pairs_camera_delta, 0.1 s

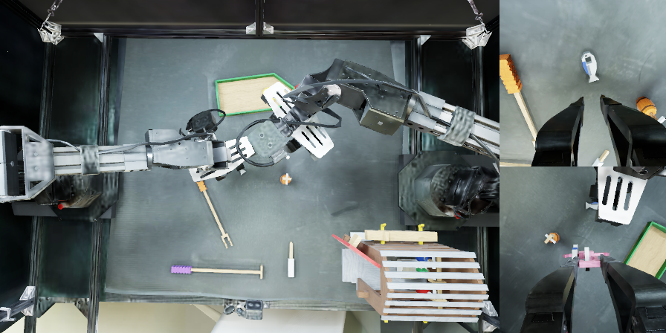R 57 -51 640, -31 34 89, -63 -77 7, 20. L -42 4 796, 19 7 98, 89 -44 -14, 16. Camera 870, -2 -7 -100

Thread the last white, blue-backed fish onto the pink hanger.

R: position x=+0 y=+0 z=+0 grip=-20 | L: position x=+5 y=-4 z=+9 rotation rx=-0.6 ry=-5.5 rz=-5.8 grip=+1
